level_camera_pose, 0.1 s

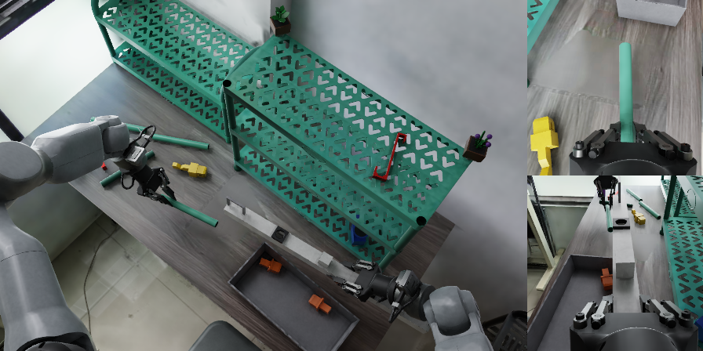R 171 1163 299, -67 62 41, 53 0 85, 34. L -255 1250 515, 44 87 -23, -46 0 -89, 18. Camera 1320, 0 90 43, 100 0 0
R543791325433562541553500585034 L436813379544587477454500411018

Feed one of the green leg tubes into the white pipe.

R543791325433562541553500585000 L437804382543587476453499412000
